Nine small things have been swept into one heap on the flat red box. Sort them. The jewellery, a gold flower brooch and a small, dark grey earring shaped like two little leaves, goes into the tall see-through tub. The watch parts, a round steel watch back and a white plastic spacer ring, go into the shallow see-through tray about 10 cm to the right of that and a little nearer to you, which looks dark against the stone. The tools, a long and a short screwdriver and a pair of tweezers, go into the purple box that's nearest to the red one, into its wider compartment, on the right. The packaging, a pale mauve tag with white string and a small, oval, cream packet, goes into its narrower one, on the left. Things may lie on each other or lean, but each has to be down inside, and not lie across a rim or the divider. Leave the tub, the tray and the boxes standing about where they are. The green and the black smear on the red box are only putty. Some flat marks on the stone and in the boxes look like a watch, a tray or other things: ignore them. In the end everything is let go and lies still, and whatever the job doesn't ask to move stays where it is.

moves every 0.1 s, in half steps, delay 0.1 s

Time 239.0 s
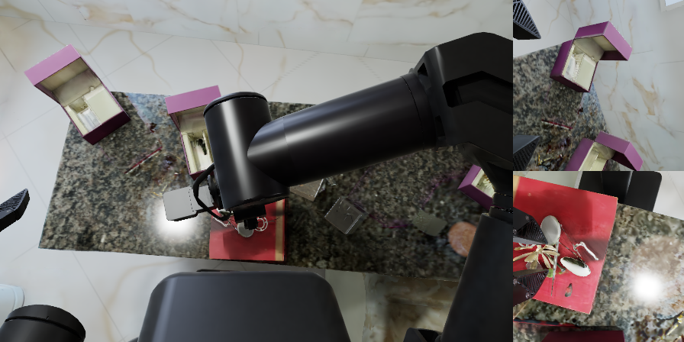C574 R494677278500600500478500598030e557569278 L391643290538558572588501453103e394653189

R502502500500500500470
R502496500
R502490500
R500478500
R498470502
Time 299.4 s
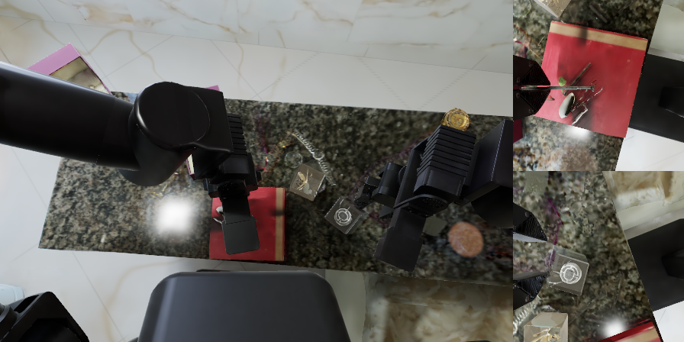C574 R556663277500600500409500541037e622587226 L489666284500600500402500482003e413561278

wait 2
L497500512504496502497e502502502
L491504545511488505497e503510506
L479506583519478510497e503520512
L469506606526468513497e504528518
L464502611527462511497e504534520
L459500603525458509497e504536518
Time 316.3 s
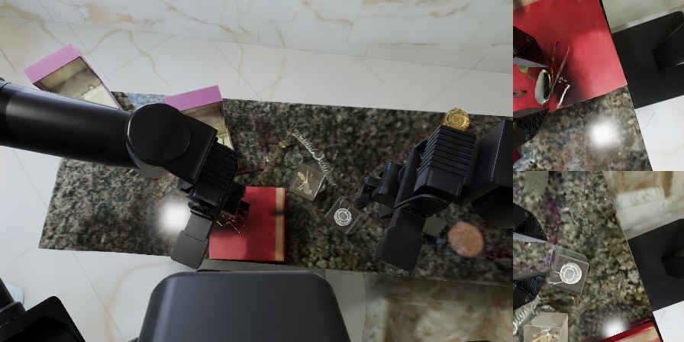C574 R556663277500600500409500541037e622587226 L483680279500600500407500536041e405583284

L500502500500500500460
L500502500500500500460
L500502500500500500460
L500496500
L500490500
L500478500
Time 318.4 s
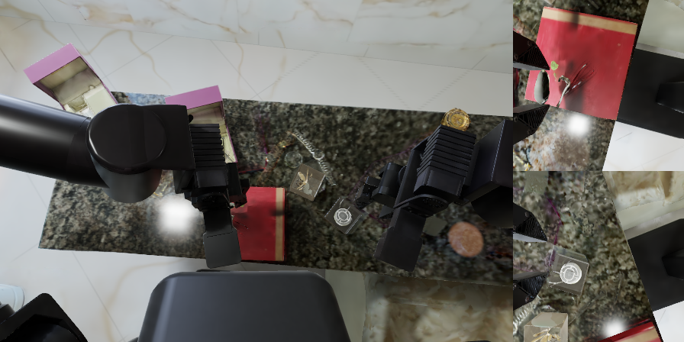C574 R556663277500600500409500541037e622587226 L482665279500600500403500476041e401576280

L500498498502404500490
L499498494500392500490
L499498492500384502490
L499500490498376502490e593528542
L495500488498414504490e569504525
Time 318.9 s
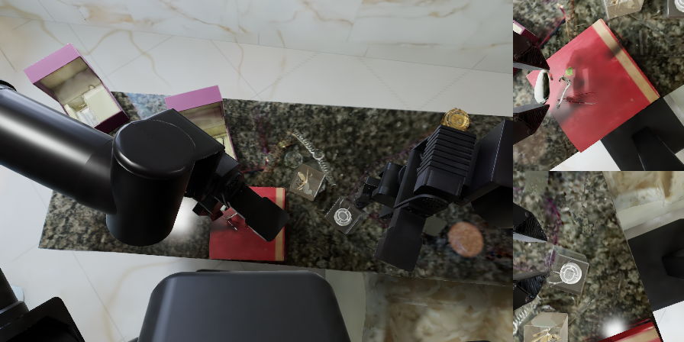C574 R556663277500600500409500541037e622587226 L485666280504600500447502416041e410580285

L481490492501440508490e550492515
L481482490501462510490e535492508
L491482491501480506490e523494506
L504488500
L500496500
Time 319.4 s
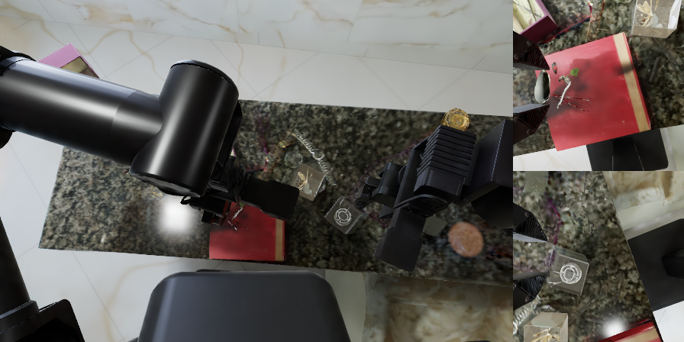C574 R556663277500600500409500541037e622587226 L482665279500600500471500404041e416580287

hold
hold
L497500512500494500490e496496498
L489508543504476500490e487488493
L473518587510454499490e474478487
L451518622514440500490e466472482
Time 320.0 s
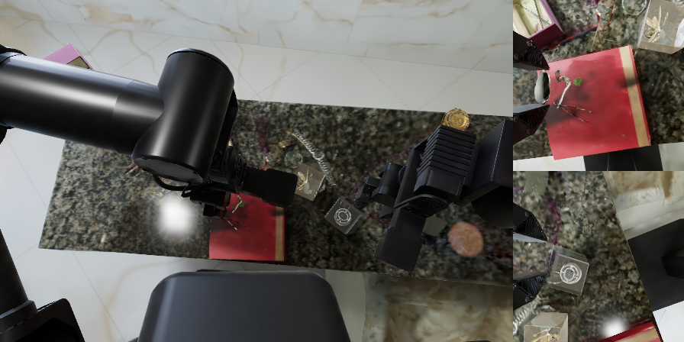C574 R556663277500600500409500541037e622587226 L481667287501600504486504401041e414578286

L430512638518434502490e461472478
L423506627518440502490e466476480
L439502585514460502490e476484484
L472498535506484501490e489492493
L493498507
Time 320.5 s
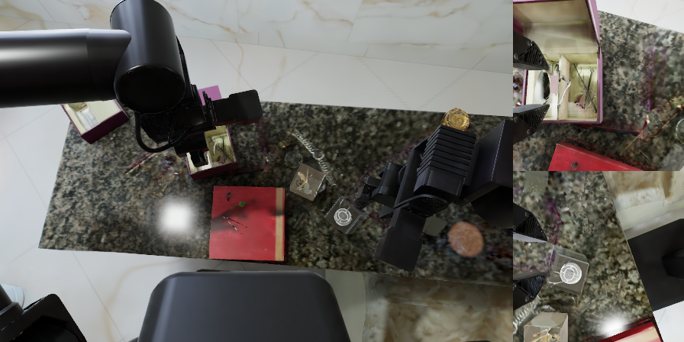C574 R556663277500600500409500541037e622587226 L467669312496599515526516405041e408574283

hold
hold
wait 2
L500508500
L500520500
L500528498
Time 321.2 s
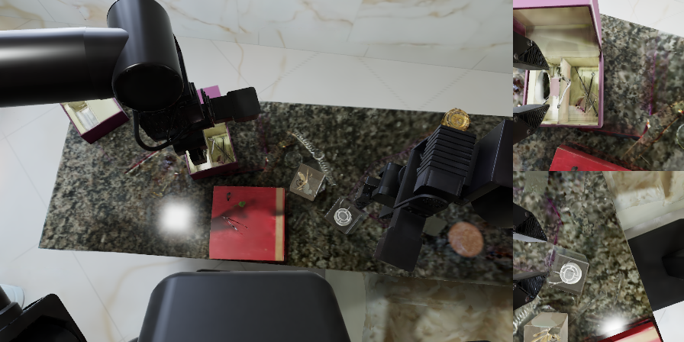C574 R556663277500600500409500541037e622587226 L467670313496599516527516405041e408574282

L499528494e508490499
L499530494e510486499
L496526500
L498520498
L500518496
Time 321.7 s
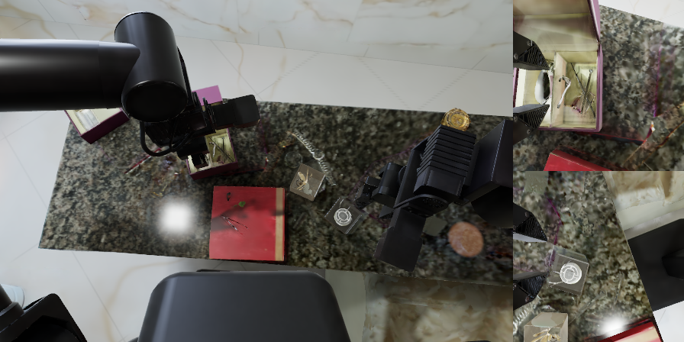C574 R556663277500600500409500541037e622587226 L466677312496599516527516405041e408574283

L500510498500500500514
L500506496500500500505
L502504496
L502504496
L502502496
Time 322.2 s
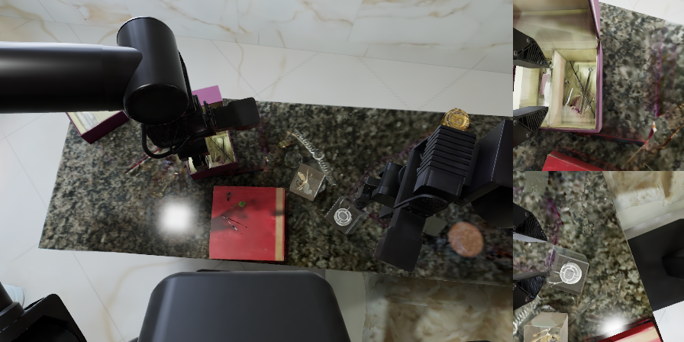C574 R556663277500600500409500541037e622587226 L466678312496599516527517405046e408575283

L500502496
L500498498
L500492498
L500482500e507474493
L500474502e507468491
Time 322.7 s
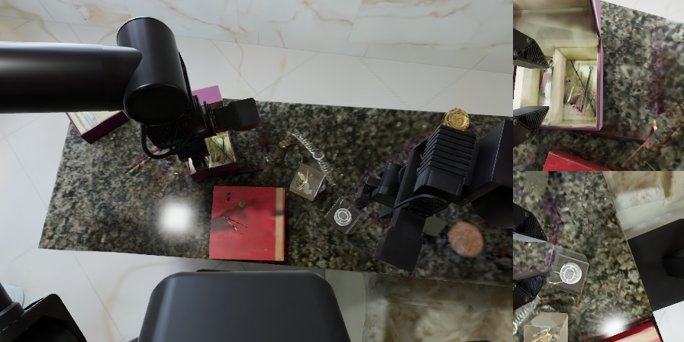C574 R556663277500600500409500541037e622587226 L467677311496599515527515405046e409573283

L500468504
L500468502
L500468502
L502476502
L502474502500500500472e507472489
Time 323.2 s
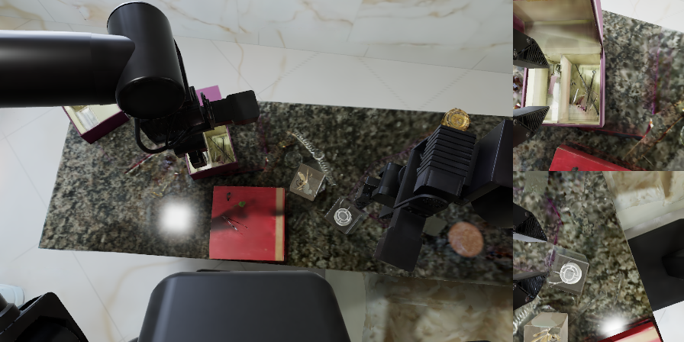C574 R556663277500600500409500541037e622587226 L466670312496599516527516405046e409568281

L502470502500500500472e507466487
L501478506502500500479
L500490502502500500492
hold
hold
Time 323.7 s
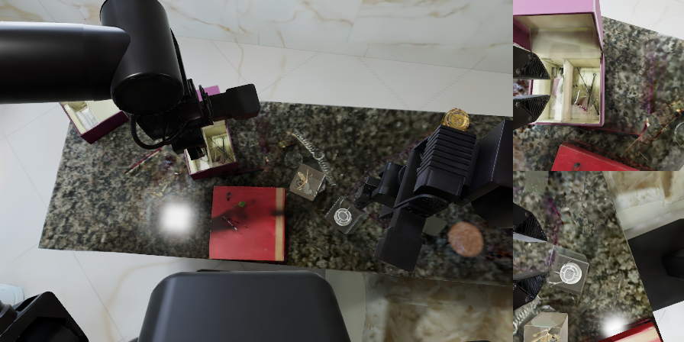C574 R556663277500600500409500541037e622587226 L467667312496599515527516405018e410564279

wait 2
L514504482498510500500e506498501
L546518437492534499500e521494506
L573532377486562500500e537490508
L569536336480578502500e545488509
L542532333480576502500e543490507
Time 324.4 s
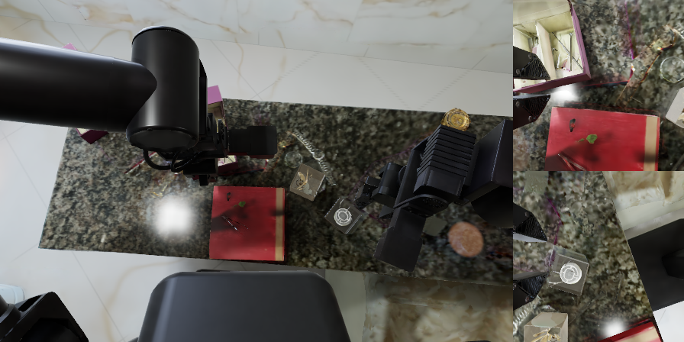C574 R556663277500600500409500541037e622587226 L478672290500600507489507401018e415563280

L516520384486552503500e529494505
L501508450494522503500e514498502
L503502492
hold
hold
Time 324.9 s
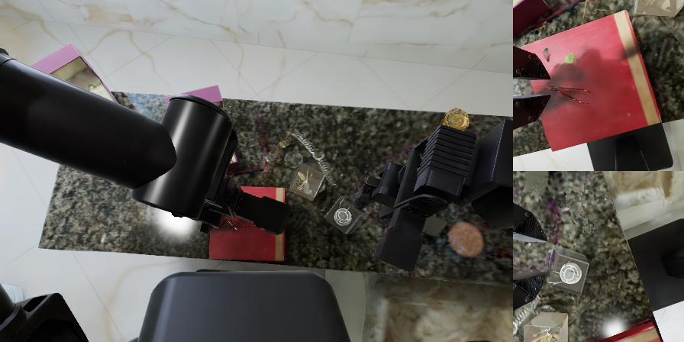C574 R556663277500600500409500541037e622587226 L480675276500600501467501406018e419562281

hold
L502500500500530500500
L502500500500560500500
L503508490498538500500
L501518488498506500500
L507524493
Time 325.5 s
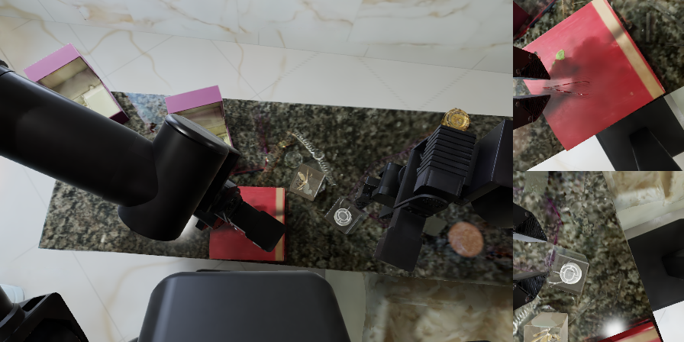C574 R556663277500600500409500541037e622587226 L481676275501600501444501417018e418563281

L508524495
L504520496
L500516498
L498510498
L500506500
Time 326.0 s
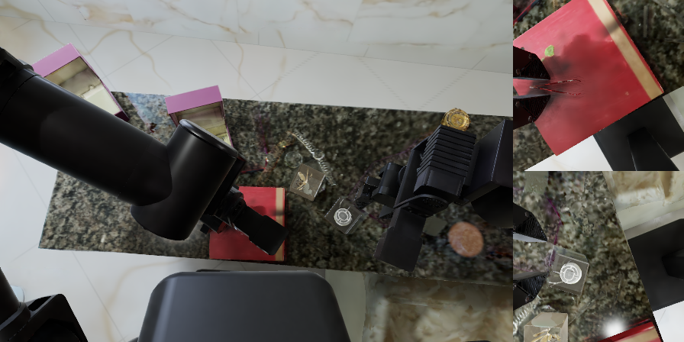C574 R556663277500600500409500541037e622587226 L482680275501600500444501417018e420566283

L500504502500500502482
L500502502500500502482
L498502500500500500490
hold
hold
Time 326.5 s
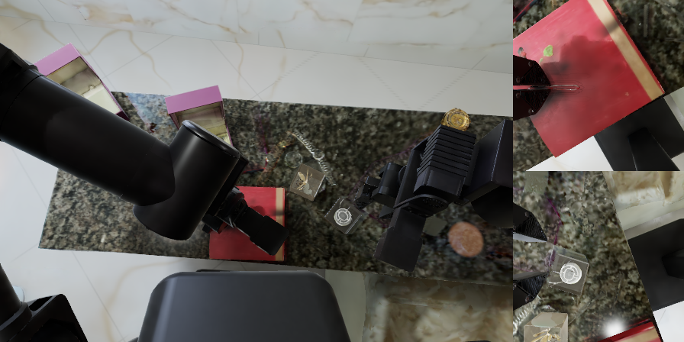C574 R556663277500600500409500541037e622587226 L482681275501600500444500417004e421566284

hold
L498494500
L500488500
L500478502
L502470502
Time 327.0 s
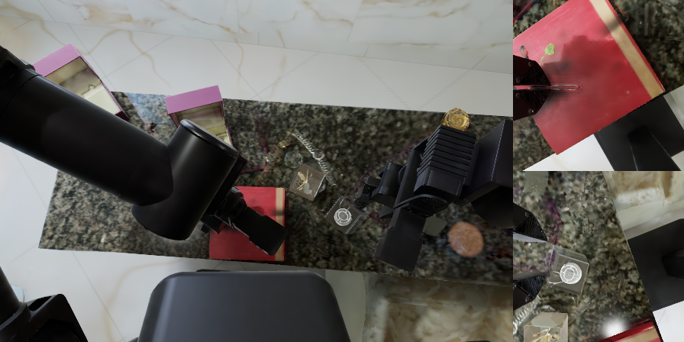C574 R556663277500600500409500541037e622587226 L482679274500600499444499417004e420565283

L502466504
L504466504
L504466504
L502466504
L502466504
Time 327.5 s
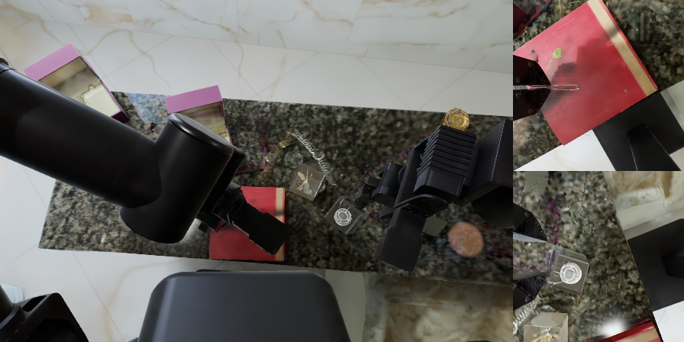C574 R556663277500600500409500541037e622587226 L482672274500600499444499417004e418561280

L502466504
L502466504
L504474504
L507488505502534498497
L502494502502548500497
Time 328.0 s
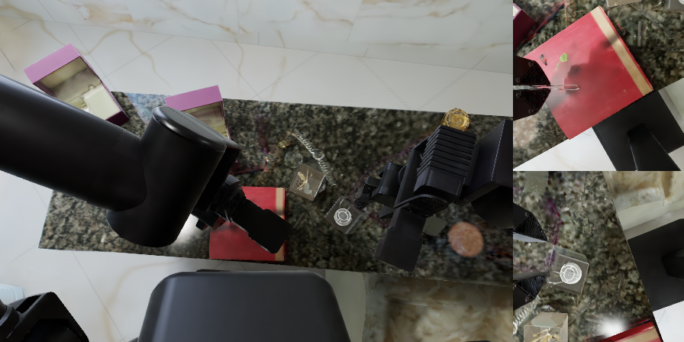C574 R556663277500600500409500541037e622587226 L484665276501600501435501424004e415557277

L491500493500568502497
L496498500500596500497
L488500499500608502497
L488500503500560502497
L493500507500512502497
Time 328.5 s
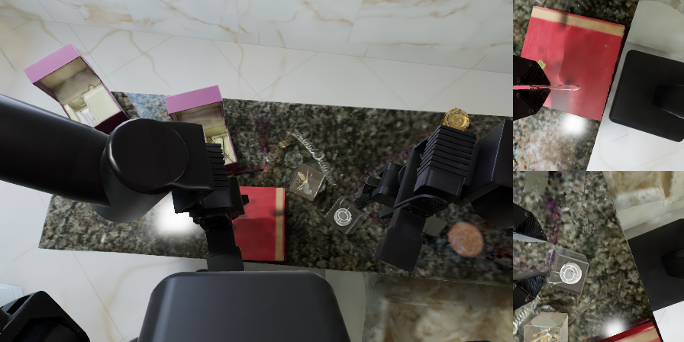C574 R556663277500600500409500541037e622587226 L482666274500600500401500484004e408558274

L501498506
L500498504
L500498504
L500498504
hold
hold
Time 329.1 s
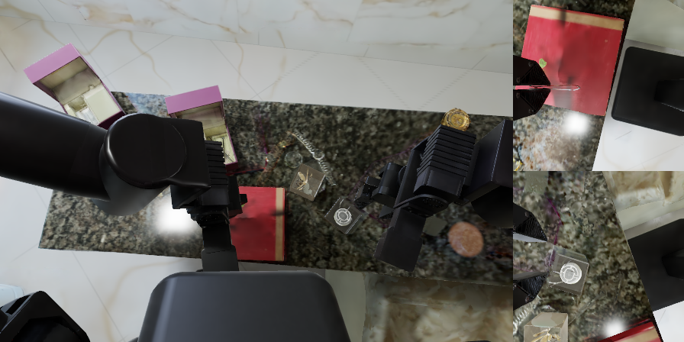C574 R556663277500600500409500541037e622587226 L482666275500600500401500484004e407559275

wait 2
L506498519502500498497e496508502
L515496569508498495497e491526513
L518498627512492497497e486550524
L502504667516488498497e485566530
L474516674516484502497e483572526
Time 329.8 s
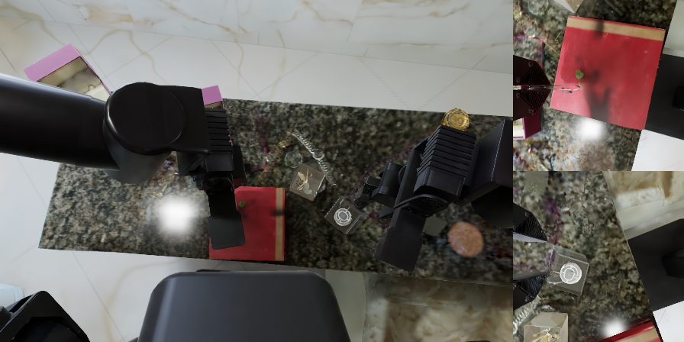C574 R556663277500600500409500541037e622587226 L484664299501599511402503482004e406565277

L451524646513482507497e484564520
L459522589507486505497e491544513
L483512532500494502497e497522506
L500504504
hold
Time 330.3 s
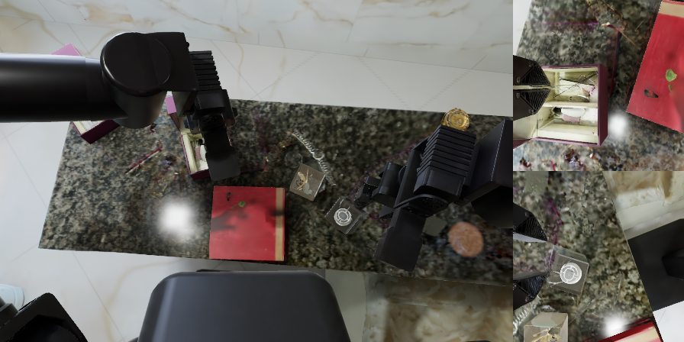C574 R556663277500600500409500541037e622587226 L476668320495598517404500473004e403575281

hold
hold
L502512498
L500524498
L500520496
L500522496
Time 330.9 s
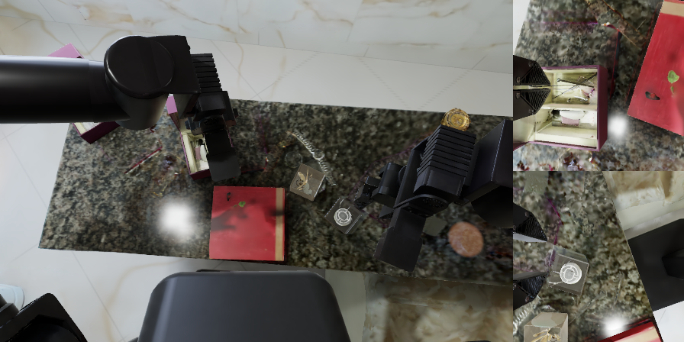C574 R556663277500600500409500541037e622587226 L477670320496598517404500473004e404576281

L502526498
L498522496
L498522496
L500526498
L500520496
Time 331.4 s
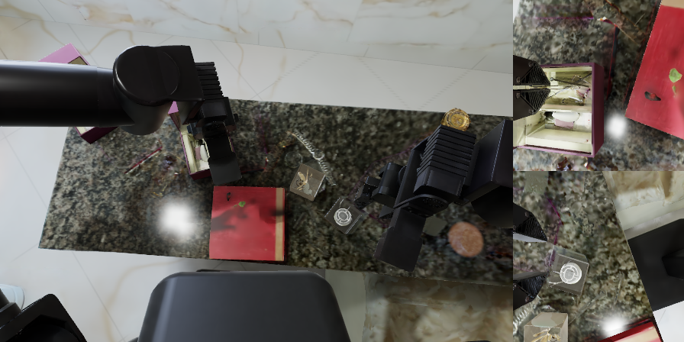C574 R556663277500600500409500541037e622587226 L477675320496598517404501473004e404578282

L500514498
L500514500
L498510498500500500514
L498506498500500500508
L500502498500500500505
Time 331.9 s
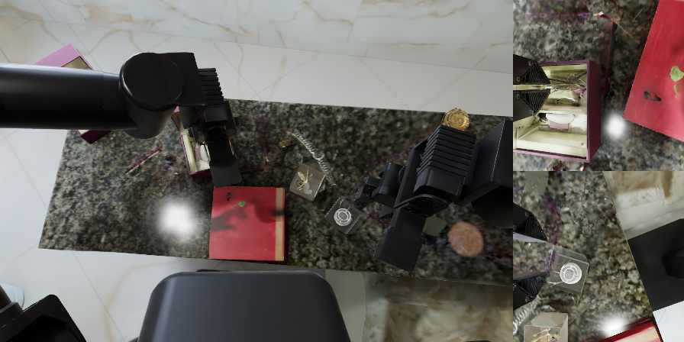C574 R556663277500600500409500541037e622587226 L477678320496598517404500473011e405579283

hold
hold
hold
L500496498
L500492500
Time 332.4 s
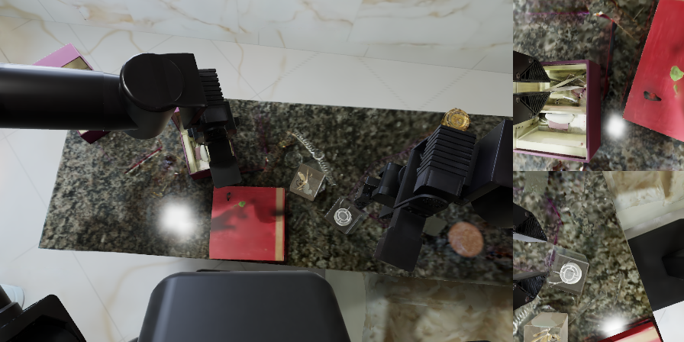C574 R556663277500600500409500541037e622587226 L477678320496598517404500473011e405579283

L500482500
L500474502
L502468502
L502466502
L502466502
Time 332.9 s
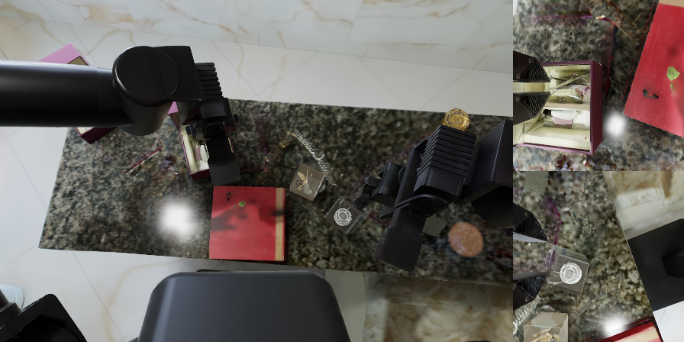C574 R556663277500600500409500541037e622587226 L476672319495598517404500473011e404577282

L502466502
L502470502
L502470502
L502468502
L502466502
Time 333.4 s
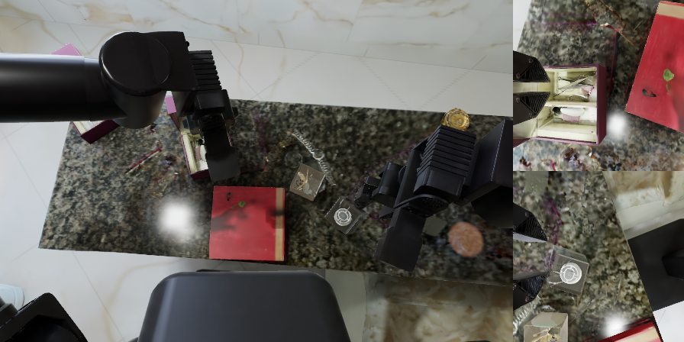C574 R556663277500600500409500541037e622587226 L476666319495598517404500473011e403574280

L500466504
L500470504
L500468504500498500540
L502466504500498500540
L503476506502500498540
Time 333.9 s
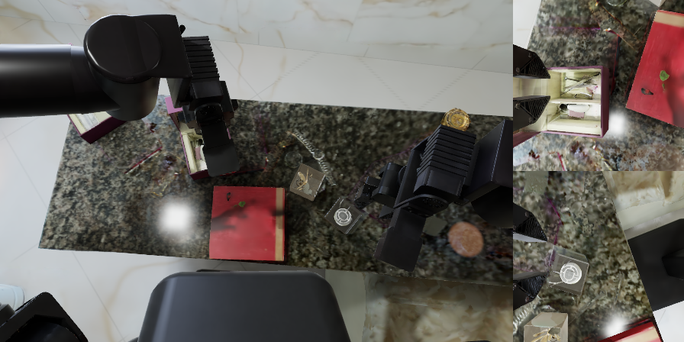C574 R556663277500600500409500541037e622587226 L476658319495599516404499473039e402572279

L502490504502500498530
L500496502500500500519
L502498500500500500510
hold
hold
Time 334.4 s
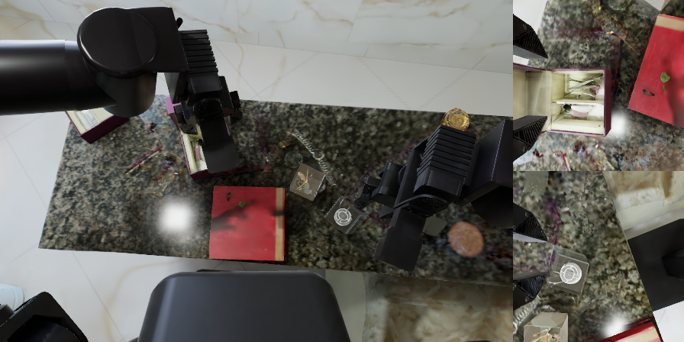C574 R556663277500600500409500541037e622587226 L476658320495599517404500473068e402571279

hold
hold
hold
hold
hold
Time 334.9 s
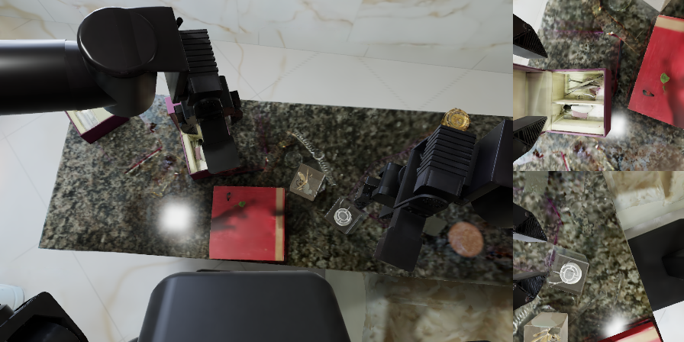C574 R556663277500600500409500541037e622587226 L477657320495599517404500473069e402571279

hold
hold
hold
hold
hold
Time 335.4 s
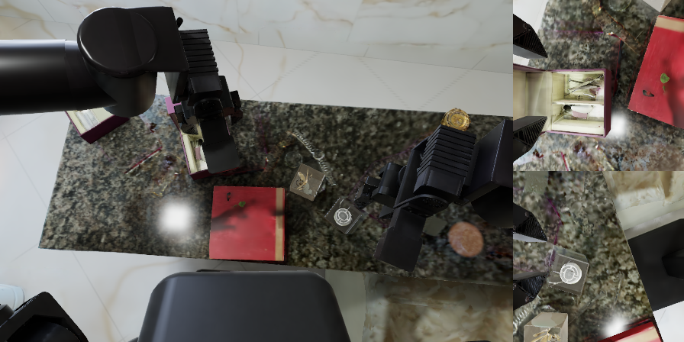C574 R556663277500600500409500541037e622587226 L477657320495599517404500473069e402571279

hold
hold
hold
hold
hold
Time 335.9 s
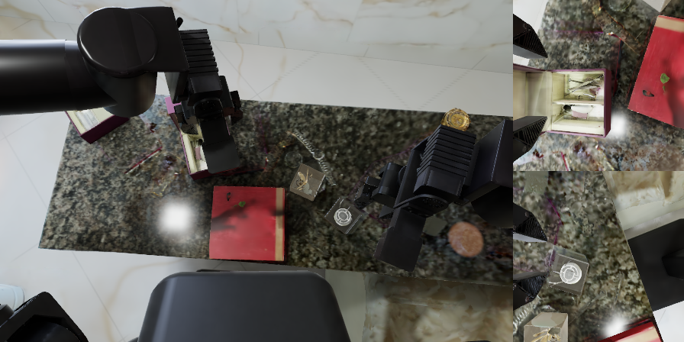C574 R556663277500600500409500541037e622587226 L477657320495599517404500473069e402571279

done
